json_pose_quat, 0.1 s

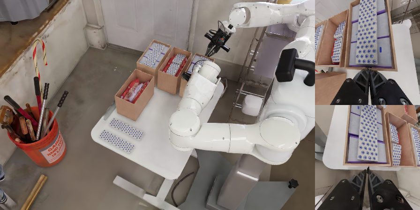R 395 -334 133, 32 42 -85, 93 1 36, 0. L 389 -118 129, 33 -38 -86, -94 -3 -35, 0. Camera 144 737 1211, 26 -51 -82, -89 -45 0
{"right": {"position": [0.395, -0.334, 0.133], "rotation": [0.021, -0.648, -0.710, -0.274], "gripper": 0.000}, "left": {"position": [0.389, -0.118, 0.129], "rotation": [0.011, 0.669, -0.696, 0.260], "gripper": 0.000}}

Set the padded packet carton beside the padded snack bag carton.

{"right": {"position": [0.394, -0.327, 0.122], "rotation": [0.032, -0.642, -0.713, -0.281]}, "left": {"position": [0.389, -0.123, 0.124], "rotation": [0.012, 0.662, -0.700, 0.270]}}
